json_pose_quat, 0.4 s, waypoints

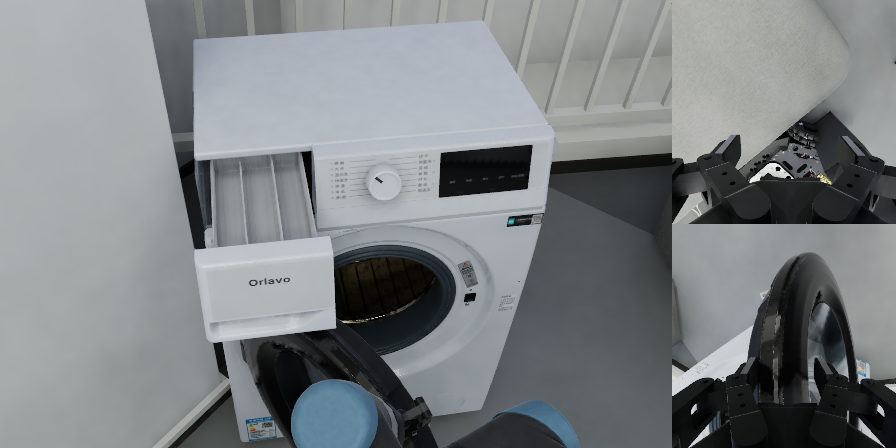R 370 -363 226, 5 -48 -88, 46 79 -40, 50. L 329 250 303, -3 1 -100, -65 -76 2, 85. Camera 172 8 1021, 44 -56 -70, -78 -62 1
{"right": {"position": [0.370, -0.363, 0.226], "rotation": [0.081, 0.226, 0.942, -0.233], "gripper": 0.050}, "left": {"position": [0.329, 0.250, 0.303], "rotation": [0.002, 0.937, -0.348, -0.018], "gripper": 0.085}}

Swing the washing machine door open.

{"right": {"position": [0.395, -0.291, 0.226], "rotation": [0.055, 0.327, 0.912, -0.241]}}
